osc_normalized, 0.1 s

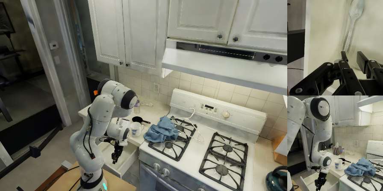R 245 45 -88, -49 2 -87, 87 4 -48, 20. Camera -342 -504 980, 76 39 -52, 46 -89 0

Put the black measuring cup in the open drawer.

[0.022, 0.013, 0.044, 0.017, -0.012, 0.112, 0.53]
